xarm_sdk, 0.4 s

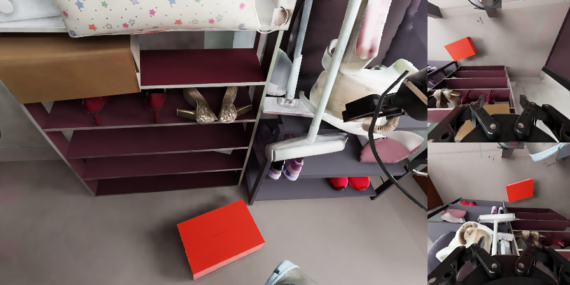R 377 -354 779, 49 1 -87, -2 100 0, 87. L 368 363 780, 48 0 -88, 1 100 1, 87. Camera 76 0 1121, 59 -10 -80, -11 -99 5
right.set_servo_cartesian([376.8, -353.8, 778.6, -180.0, 29.3, -178.7])
right.set_gripper_position(849)
left.set_servo_cartesian([368.3, 362.9, 779.6, 179.6, 28.6, 179.1])
left.set_gripper_position(843)

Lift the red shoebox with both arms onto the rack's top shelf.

right.set_servo_cartesian([371.0, -349.7, 732.7, -181.7, 31.2, -172.5])
left.set_servo_cartesian([374.7, 337.4, 733.9, 182.0, 30.7, 169.4])
left.set_gripper_position(850)
